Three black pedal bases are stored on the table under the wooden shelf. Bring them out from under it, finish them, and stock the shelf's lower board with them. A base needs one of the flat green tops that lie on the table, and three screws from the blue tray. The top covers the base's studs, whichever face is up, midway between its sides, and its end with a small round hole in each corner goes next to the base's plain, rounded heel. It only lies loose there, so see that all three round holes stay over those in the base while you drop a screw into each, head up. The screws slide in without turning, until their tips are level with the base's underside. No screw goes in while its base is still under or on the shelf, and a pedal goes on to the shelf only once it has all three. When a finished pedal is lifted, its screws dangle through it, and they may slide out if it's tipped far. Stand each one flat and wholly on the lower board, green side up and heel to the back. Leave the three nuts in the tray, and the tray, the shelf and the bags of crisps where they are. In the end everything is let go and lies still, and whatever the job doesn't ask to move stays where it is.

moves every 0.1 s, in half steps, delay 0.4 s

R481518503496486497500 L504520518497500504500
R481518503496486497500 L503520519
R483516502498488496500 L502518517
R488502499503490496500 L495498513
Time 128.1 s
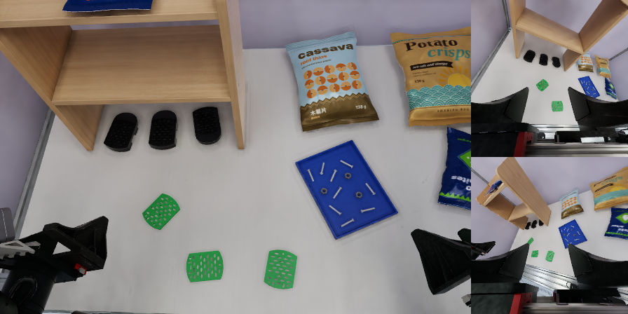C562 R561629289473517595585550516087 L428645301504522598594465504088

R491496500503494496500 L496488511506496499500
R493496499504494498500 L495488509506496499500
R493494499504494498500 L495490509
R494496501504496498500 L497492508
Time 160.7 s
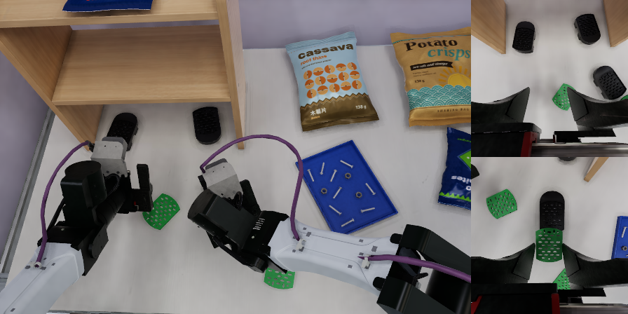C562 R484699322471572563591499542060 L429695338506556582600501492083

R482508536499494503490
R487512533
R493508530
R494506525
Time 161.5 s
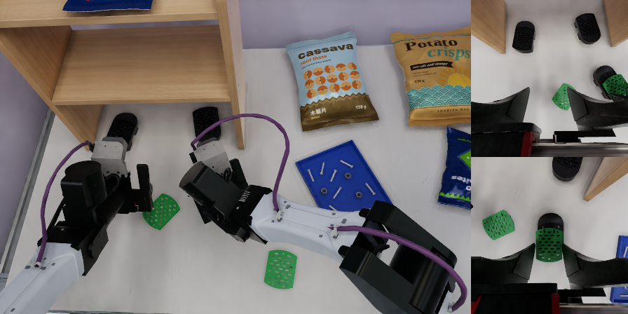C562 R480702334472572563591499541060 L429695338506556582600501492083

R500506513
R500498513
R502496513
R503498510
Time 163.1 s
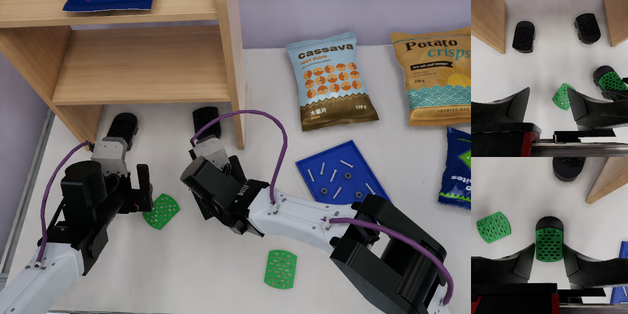C562 R479705336472574561590499543060 L429695338506556582600501492083

hold
R503502501
R502502504
R504502503
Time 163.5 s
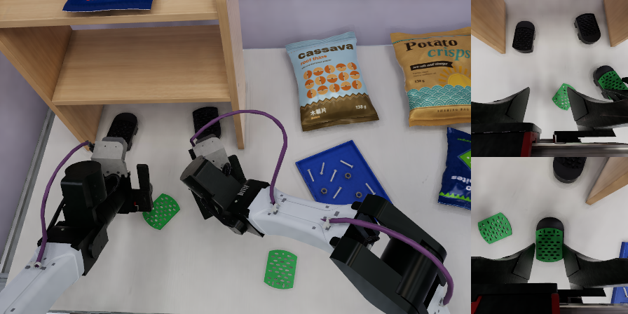C562 R479705337471573562590499543060 L429695338506556582600501492083

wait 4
R503504501
R505504502
R505504502
R505506502
R504506500
R504506498
R504506498
R505506497
R504506498
R504506498
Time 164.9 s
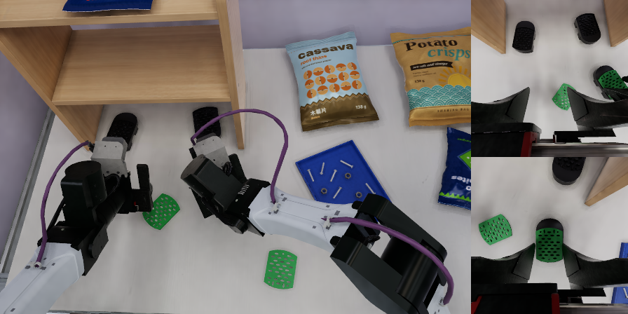C562 R479705337471573562590500543060 L429695338506556582600501492083

R504506498
R503506496
R503506496
R503506496
R503506496
R503506496
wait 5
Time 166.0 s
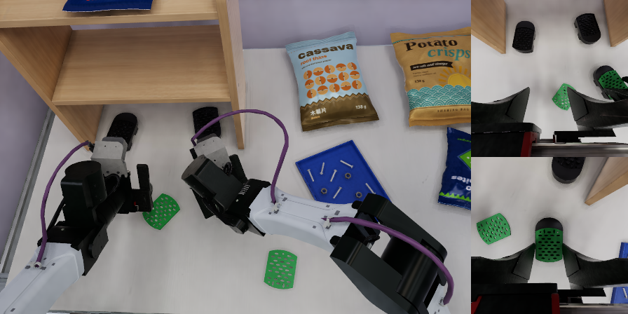C562 R479705337471573562590499543060 L429695338506556582600501492083

R500502500
R501504497
R501504497
hold
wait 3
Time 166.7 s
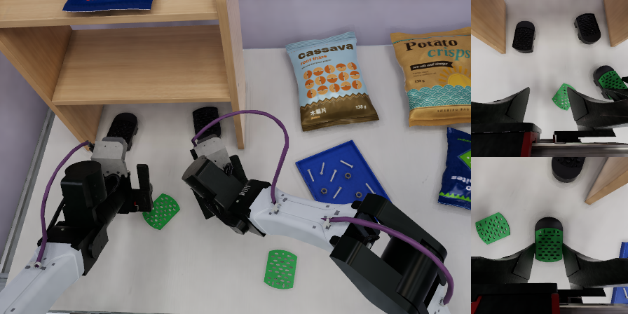C562 R480706337471573562590499543060 L429695338506556582600501492083

R500498500500500500514
R500498500500500500513
R500498500500500500512
hold
hold
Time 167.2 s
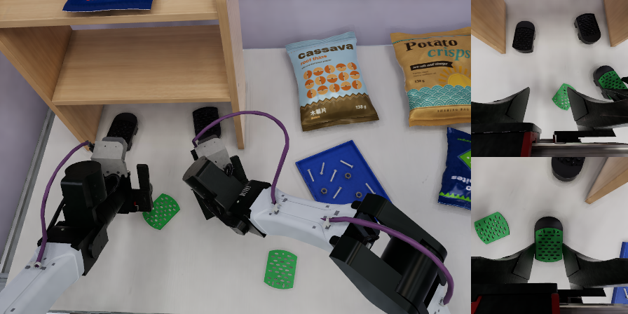C562 R480706337471573562590499543060 L429695338506556582600501492083

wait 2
R500486500502500504500
R500474500503500505500
R502452499506502508500
R503428501508502512500
R528426502500514509494
R555428502489526505494
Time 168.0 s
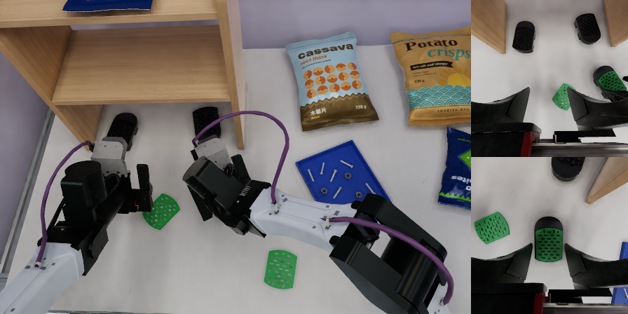C562 R480706337471573562590499543072 L429695338506556582600501492083

R580452501477536498491
R596472500470544493494
R598480494465546493490
R595480489464546495494
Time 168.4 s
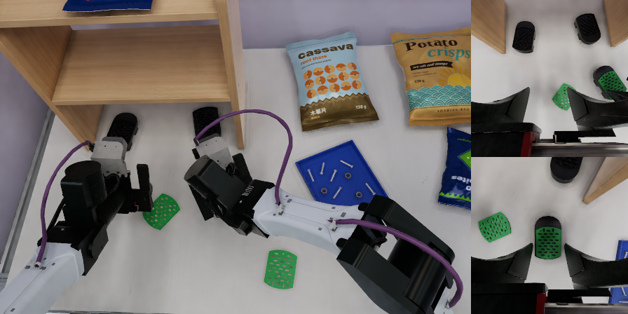C562 R481703336471573562591500542069 L429695338506556582600501492083

R593480485462546499491
R593480485462546499494
R592478484461544502490
R590482483460544504494
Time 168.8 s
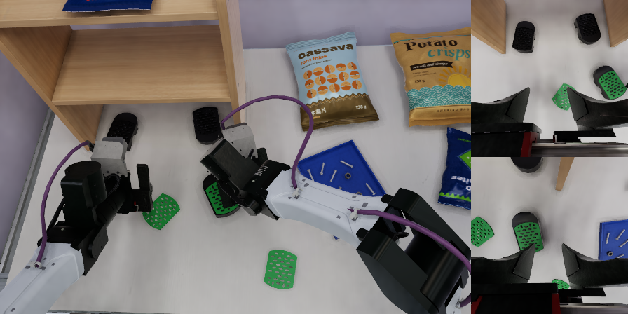C562 R495702337487582555597500523058 L429695338506556582600501492083

R590486478458544505491
R587486477459544507494
R584486476460542509490
R583490475458542510494
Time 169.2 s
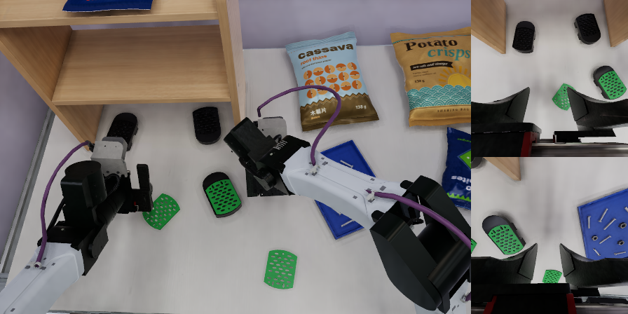C562 R509702337499591541600500501047 L429695338506556582600501492083

R583490475457542512490
R577490476460540513494
R553492476468530511500
R541498475470524511495
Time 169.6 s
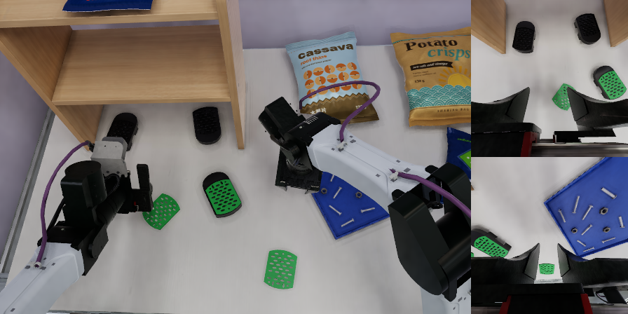C562 R523703336504597523598501479037 L429695338506556582600501492083

R533500477471520510495
R530502479474520511500
R531500481478518509500
R525500483481516507500
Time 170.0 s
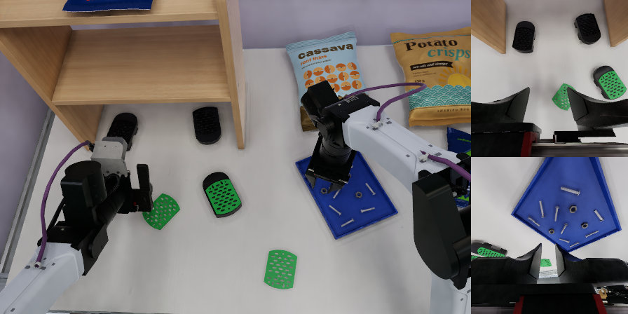C562 R536702336501600508592502460029 L429695338506556582600501492083

R515504481484512503500
R509510478484508503500
R506514477484508503500
R509516478484508503500
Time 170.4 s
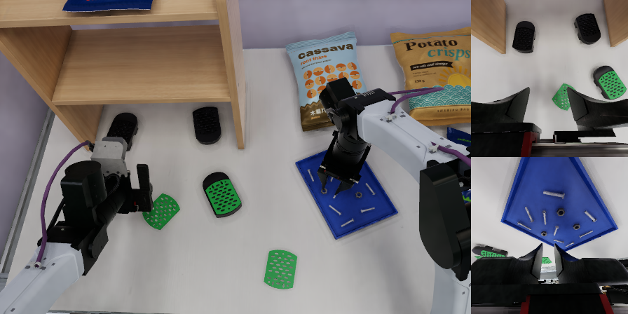C562 R541704336496600500588503452025 L429695338506556582600501492083

R511518477485508501500
R511514477485506501500
R506510477487506500500
R503506479489504501500
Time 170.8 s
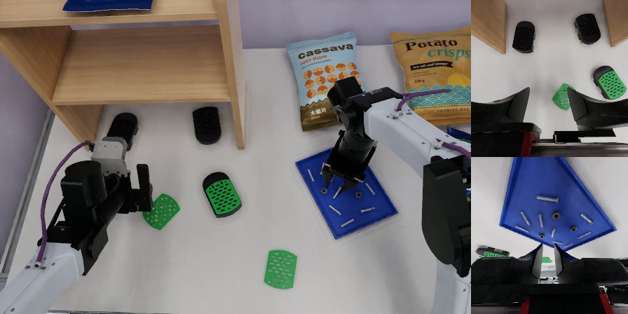C562 R542704336494600498586504449025 L429695338506556582600501492083

R501504479489504501500
R501504479488504499500
R502502481490504498500
R503502483491504500500
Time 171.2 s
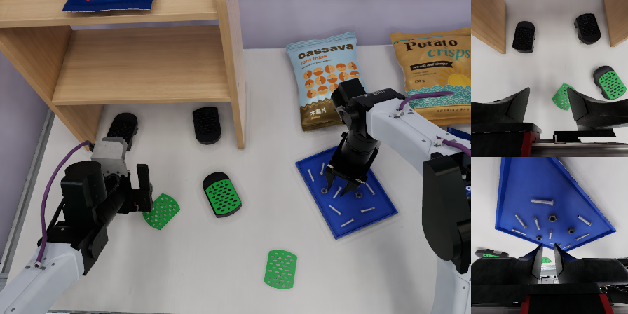C562 R544706336493600496585503448025 L429695338506556582600501492083

R502500486493502499500
R503500487493502499500
R502500490
R501500493
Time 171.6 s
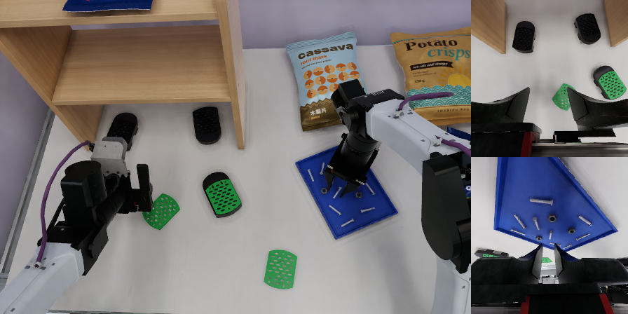C562 R543706335493600495585503447025 L429695338506556582600501492083

hold
hold
hold
hold
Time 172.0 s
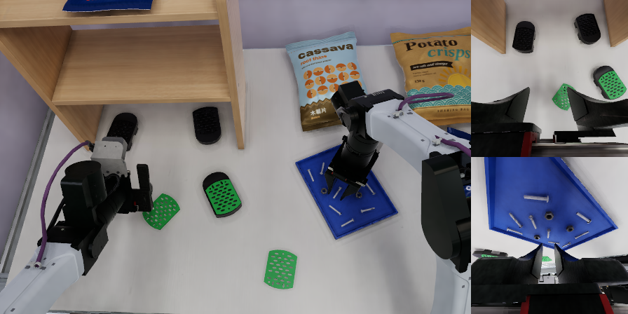C562 R544706333493599492584501446025 L429695338506556582600501492083

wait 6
R508504516503502501495
R515506526503506501495
R515508531503508501500
R514508533503508501500
R509506531504506500500
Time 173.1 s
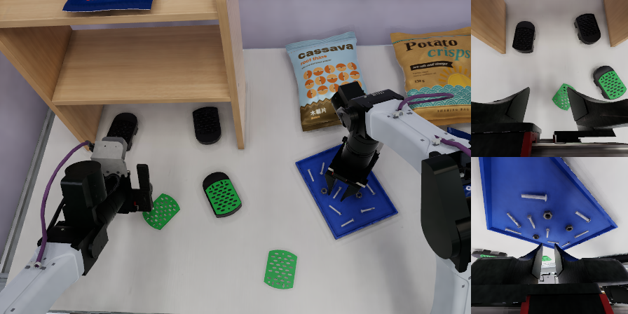C562 R544706333494599491584501446024 L429695338506556582600501492083

R506504530504504500500
R505504529504504500500
R504504527
R506508522
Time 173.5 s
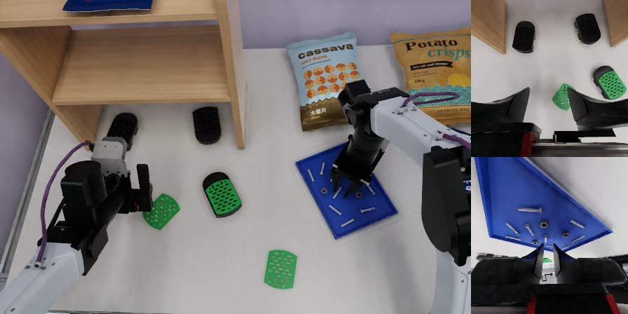C562 R547708335493599490582500443020 L429695338506556582600501492083

R504510518502502499500
R502508517
R500506518
R499500516
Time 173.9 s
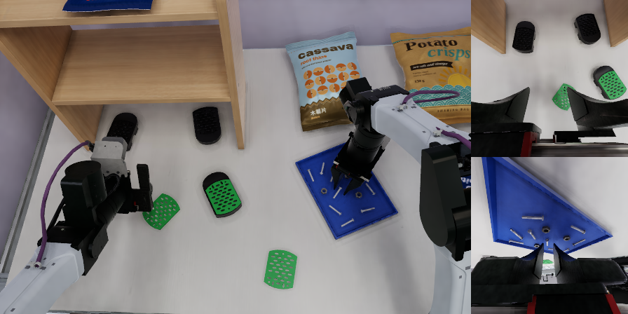C562 R547709337493599491581500442020 L429695338506556582600501492083

R499498516
R499496516
R499496516
R498498514
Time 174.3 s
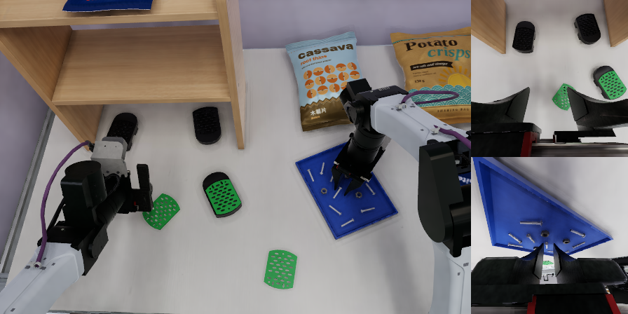C562 R548711338493599489581499441020 L429695338506556582600501492083

R500500509
R500502504
hold
hold
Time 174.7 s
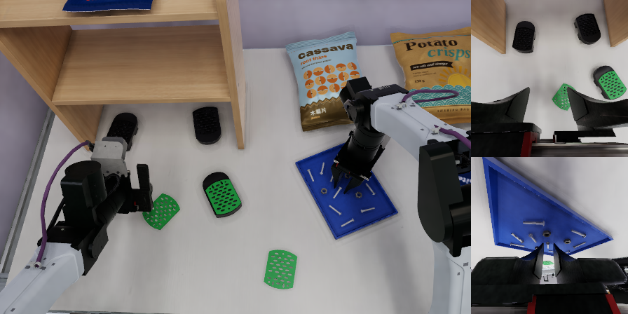C562 R547710339493599490581500441020 L429695338506556582600501492083

hold
R501506502498502501500
R502512499496502500500
R502512499
R499508498
R498506496498500501480
R499506498500500500480
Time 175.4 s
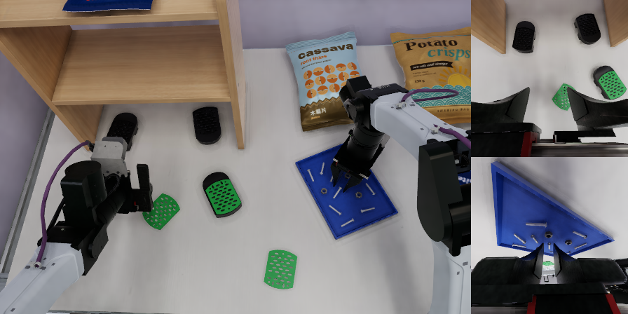C562 R547711340493599491581500441020 L429695338506556582600501492083

R498506496500500500489
R500506496498498501494
R500506496498500501494
R500506496498500501494
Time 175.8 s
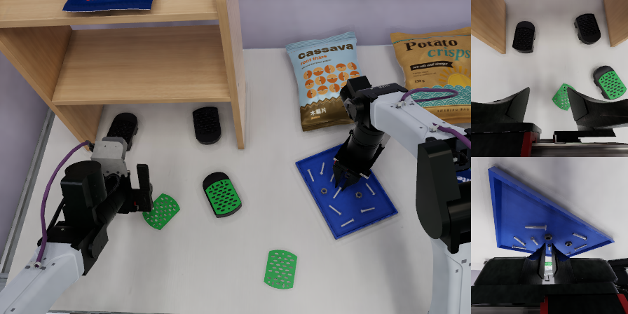C562 R547711340493599490580500440009 L429695338506556582600501492083

R500490496503498501494
R500476496507498501494
R500450496514498502494
R499424498521498503494
R483414502532488498494
R465410506540478491494
R447428501543468483494
R435448499541460480494
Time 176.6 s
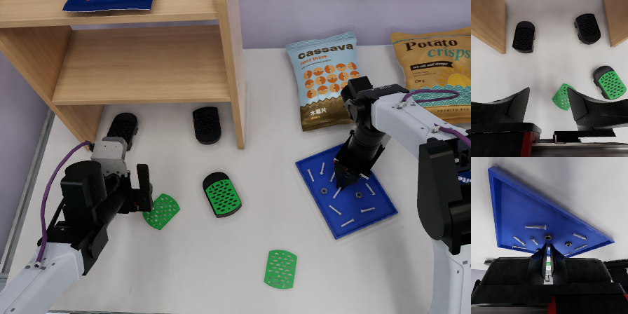C562 R548711340492599491580501440006 L429695338506556582600501492083

R435462499542458477494
R443464506545458478494
R447458510548458479494
R445450516551458482494
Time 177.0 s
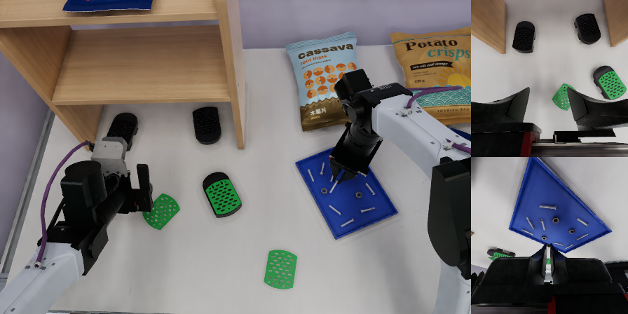C562 R542701340495600506585507448006 L429695338506556582600501492083

R442444517555458484494
R440442518556458486494
R438440519557458490494
R437436522558460491494
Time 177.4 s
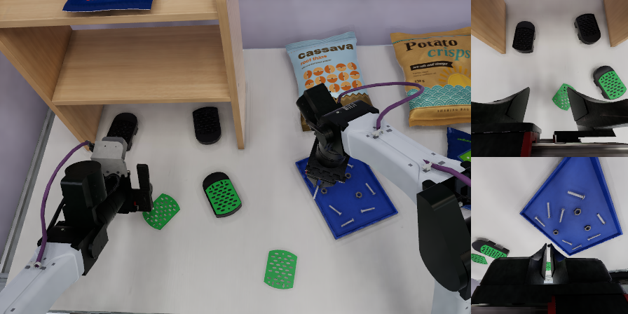C562 R532701338501598521594506467006 L429695338506556582600501492083

R435434523558460496494
R432430525559460498494
R429428524561460501494
R426426523560460504494
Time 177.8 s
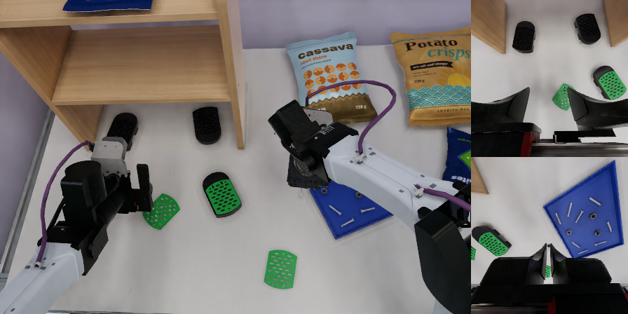C562 R523698338500592540599505489006 L429695338506556582600501492083

R424422522562460508494
R420416524562460512494
R419414522562460517494
R417410521561458519494
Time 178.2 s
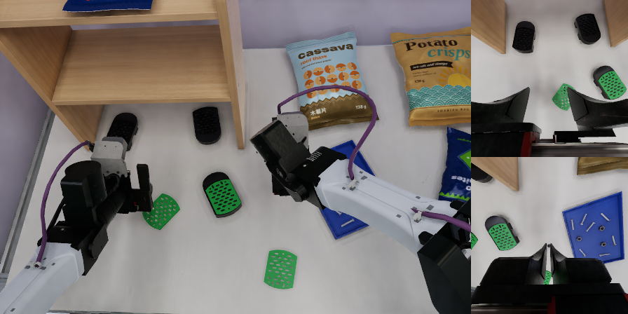C562 R514696338491582557599504510006 L429695338506556582600501492083

R414406520561458524494
R408404516560458526494
R403406512560456531494
R401410506559454534494
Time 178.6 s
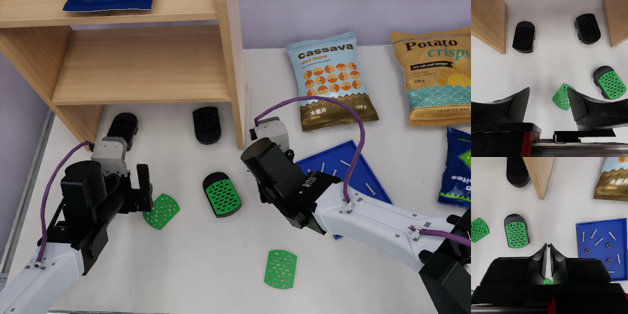C562 R505693339477569569596503530006 L429695338506556582600501492083

R402420504555454535494
R401432502553454536494
R401444497549454536494
R403448492547452537494
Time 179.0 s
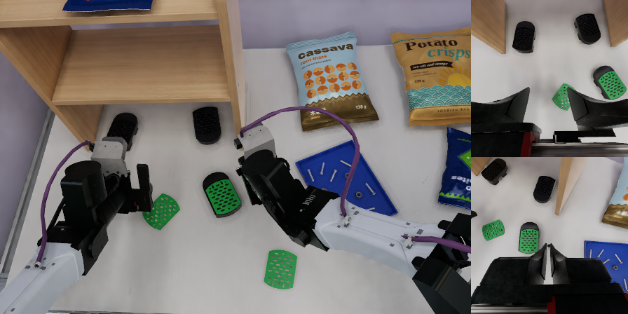C562 R496689341459552575588502547006 L429695338506556582600501492083

R411458490542458535494
R420468492536462532494
R441484493527474523494
R457488494520482514494
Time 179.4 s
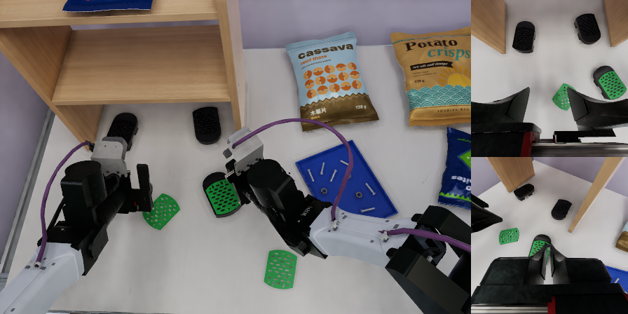C562 R485688343440532573578504562006 L429695338506556582600501492083

R470480497517488512494
R473474500516492510494
R476466501516492510494
R478470500512494507494
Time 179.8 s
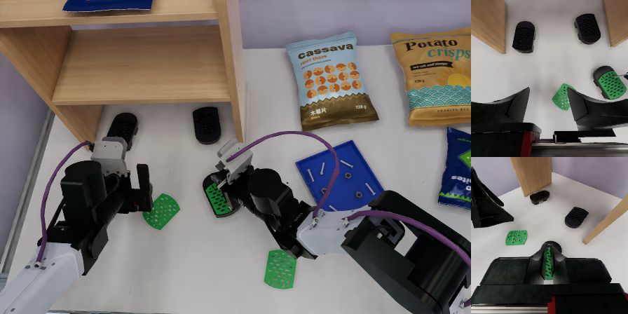C562 R476694343428522566568505573006 L429695338506556582600501492083

R478468500512494507494
R479470502512494505494
R479474502512494505494
R479476502511494504494
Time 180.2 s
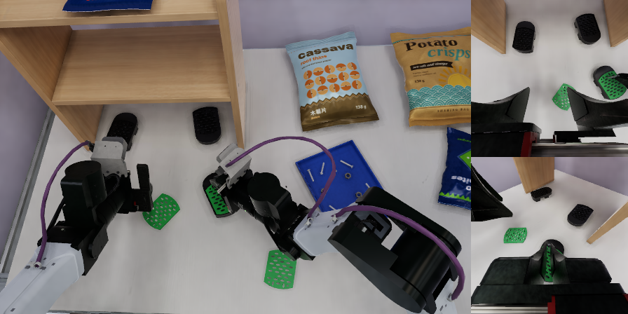C562 R475697342426521564567505574006 L429695338506556582600501492083

R477476503509496505494
R479474502509496505494
R480474501509496505494
R482474500509496505494
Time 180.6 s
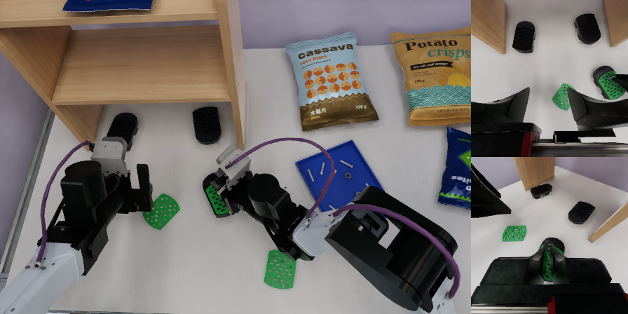C562 R475699342426523564566505575006 L429695338506556582600501492083

R482474500509496505494
R482474500509496505494
R482474500509496505494
R482474500509496505494
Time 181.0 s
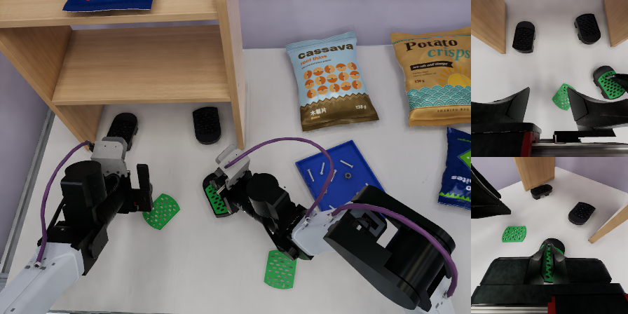C562 R475699342426522564566505575006 L429695338506556582600501492083

R484476499508496503494
R487480497506496504494
R493484499504498503494
R497488499
R498490501
R498492501
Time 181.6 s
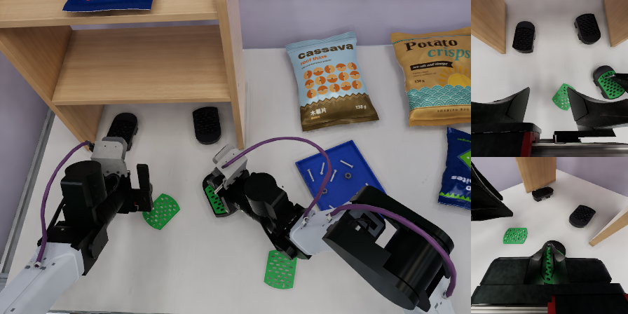C562 R473698343426521563565503576006 L429695338506556582600501492083

R500492500
R500492500
R500494500
R500494500
R500494500
R500494500
R500494500
R500494500
R500494500
R500494500
R500494500
R500494500
R496496497
R496496495501498502494
R496498495
R496498497
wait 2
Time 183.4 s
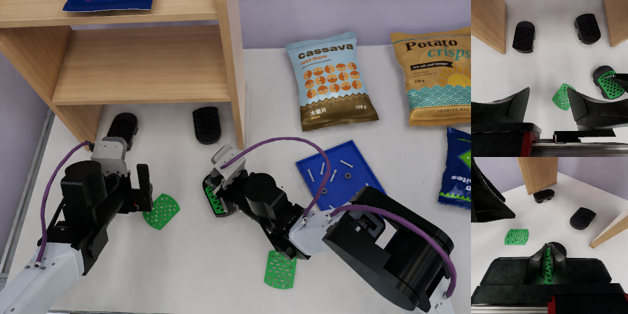C562 R473697342425519563565503576007 L429695338506556582600501492083

hold
hold
hold
hold
hold
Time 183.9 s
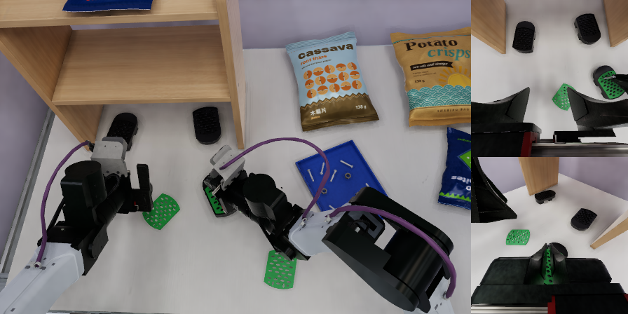C562 R472696342424519563564503577007 L429695338506556582600501492083

hold
R502506499
R502508499497500499494
R502512499
R502516499
R504520498496500497494
R504522498
R504528498494502496494
R504530498494502496494
R504534500493502495494
R504538500493502495494
R503540501493502495494
R503544501492502493494
R503544501492502493494
R503544501492502493494
R504544500492502493494
R504544500492502493494
R506540499493502495494
R504524498496502495494
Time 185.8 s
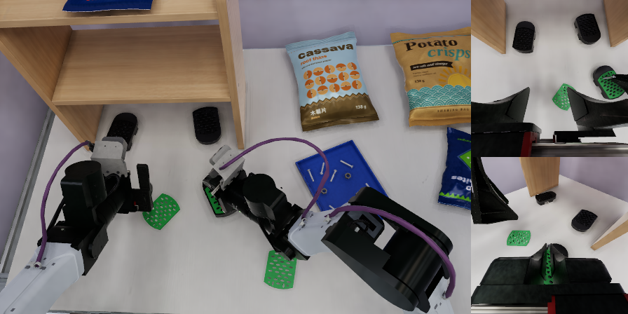C562 R472696342424518562564503577007 L429695338506556582600501492083

R504516498
R504516498
R504516498
R505516497
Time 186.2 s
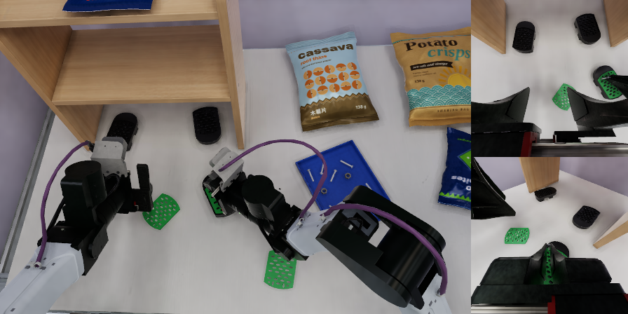C562 R472699342424520562564503577007 L429695338506556582600501492083

R505514497
R505514497
R505514497
R505514497
R505514497
R505514497
R505512497
R504512498
R504512498
R504512498
R504512498
R504512498
R504512498
R504512498
R504512498
R504510498
R505510497
R505510497
R506508495
R506506495
R506506495
R506506495
R506506495
R506504495
R506504495
R506506495
R505504496
R505504496
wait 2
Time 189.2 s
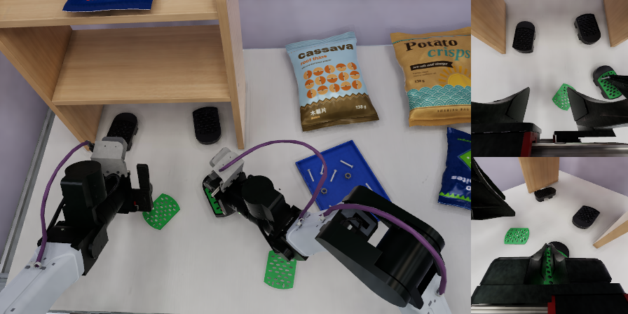C562 R472699342424519563564504577007 L429695338506556582600501492083

R490470507506498508494
R490472507506498508494
R490472507506498508494
R488464508506498508494
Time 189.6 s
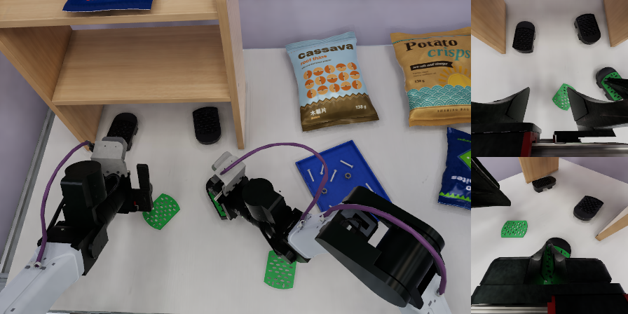C562 R474704340426526562565504576007 L429695338506556582600501492083

R488458508507498510494
R489450510508498512494
R489444510511500513494
R487436511511500513494
R487428511512500514494
R486420512512498516494
R486414512516498519494
R484414512516498519494
R485414514517498521494
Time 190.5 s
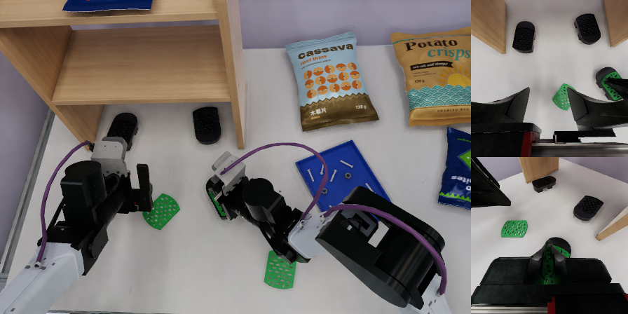C562 R474704340426526562565504576007 L429695338506556582600501492083

R483414515517500521494
R483414515517500521494
R483414515517500521494
R483414515517498521494
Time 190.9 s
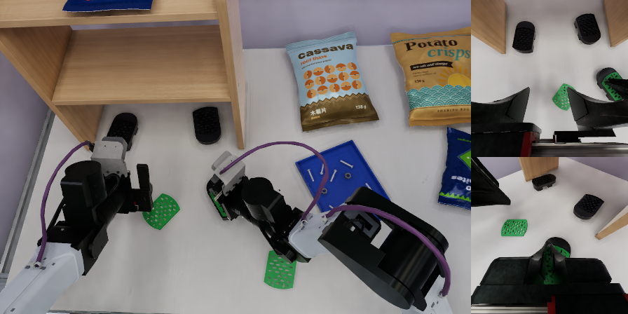C562 R474704340426528561565504576007 L429695338506556582600501492083

R482418513517498521494
R484432512515500517494
R487450511512500514494
R491470509509500509494
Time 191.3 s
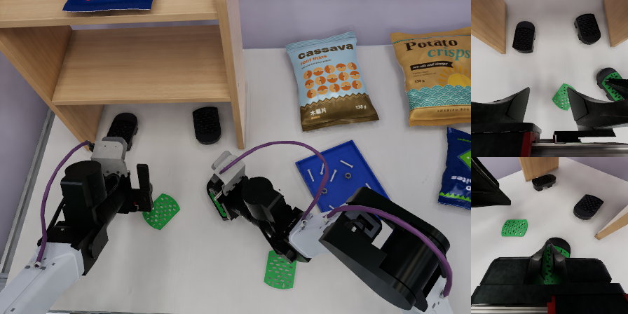C562 R474703340426527562565504576007 L429695338506556582600501492083

R493482508505500506494
R495488504
R497496504
R500506500
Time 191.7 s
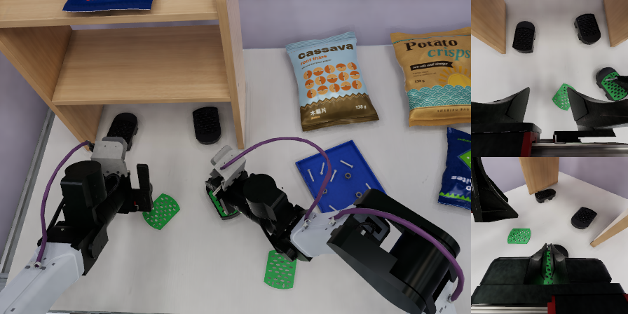C562 R473695341425520563564504576007 L429695338506556582600501492083

R502508499
R502508499
R502508499
R502508499
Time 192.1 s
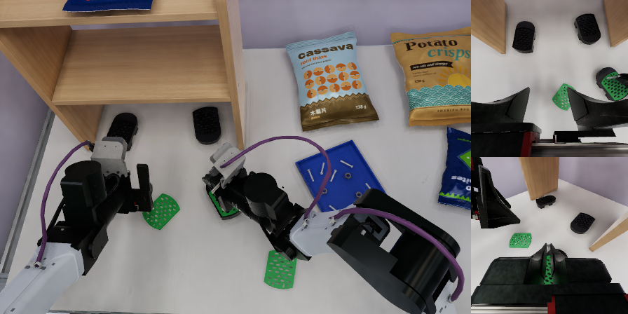C562 R472693342424516563564504577007 L429695338506556582600501492083

R502508499
R502508499
R502506499
R502506499
R502494499500500500494
R502482499502500504494
R510466493504500505494
R519452484505500506494
R533450473504500505494
R544462463
R544480463
R539496470
R531502476
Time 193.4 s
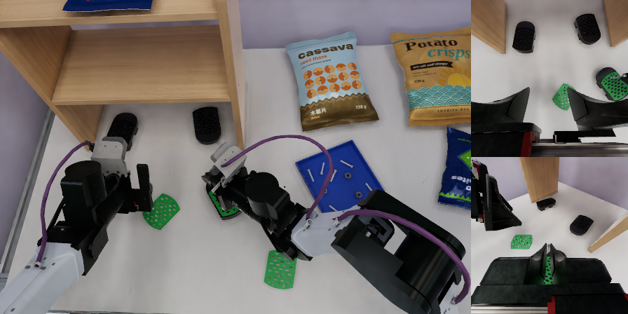C562 R472689341424514563564504577007 L429695338506556582600501492083

R526500481
R524498481
R524494481
R522494482
